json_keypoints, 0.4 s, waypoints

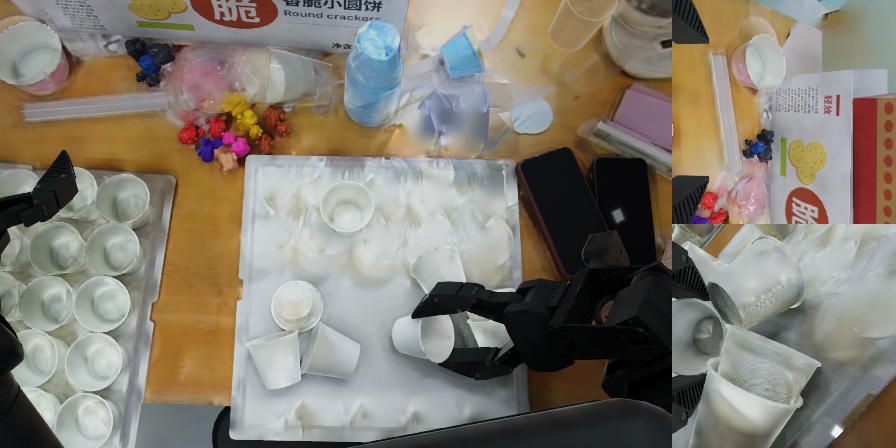R 185 -90 52, 11 68 -72, -83 -34 -45, 67. L 476 344 135, 77 -23 -60, -27 -96 2, 108. Camera 159 34 798, 24 -4 -97, -18 -98 0
{"right": {"points": [172.3, -172.2, 138.8, 221.1, -75.3, 71.6, 149.4, -105.2, 32.7]}, "left": {"points": [383.5, 371.2, 206.7, 458.5, 282.1, 136.6, 492.9, 405.2, 133.5]}}

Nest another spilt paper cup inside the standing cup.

{"right": {"points": [172.4, -168.5, 163.6, 218.1, -73.4, 93.9, 152.2, -101.1, 58.6]}}
